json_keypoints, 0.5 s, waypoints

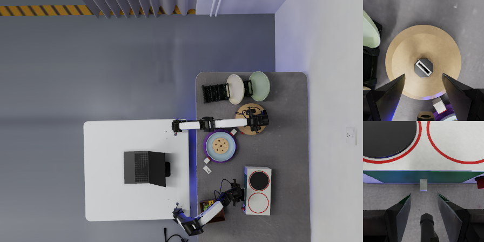R 408 -134 79, 57 -4 -82, -5 -100 1, 43. L 493 332 142, 23 7 -97, 27 -96 0, 63. Camera 63 333 2005, -1 0 -100, 100 -2 -1
{"right": {"points": [339.2, -129.9, 177.8, 409.2, -102.8, 79.0, 406.1, -165.9, 79.7]}, "left": {"points": [465.4, 324.1, 259.0, 504.2, 292.4, 142.3, 481.5, 372.2, 142.6]}}

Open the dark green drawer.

{"right": {"points": [366.1, -130.6, 140.6, 436.1, -103.0, 41.9, 433.0, -166.9, 42.5]}, "left": {"points": [465.4, 323.8, 258.9, 504.4, 291.8, 142.2, 481.4, 372.5, 142.5]}}
